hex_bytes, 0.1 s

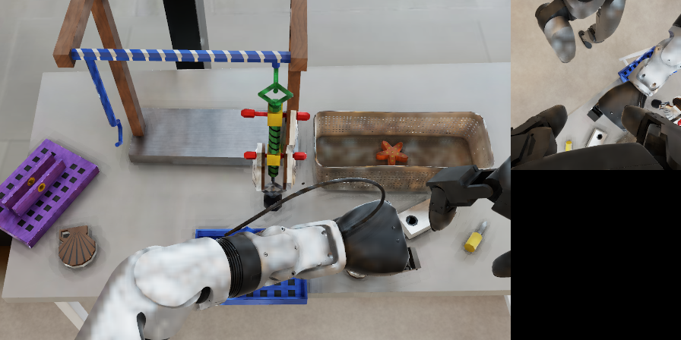R 182 470 229, -37 92 -11, -80 -26 55, 52, tips -23 67 126, -22 128 118, -53 60 57. L 123 691 306, 0 97 25, 100 1 -2, 59, tips 6 48 129, 6 117 134, 42 40 58. Camera 702, -2 83 55, 100 2 0

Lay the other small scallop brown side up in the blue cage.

80080080080080080061D8008008008008008008008008008008008007FA808805D097F184B7FE7F17C17FB800800800
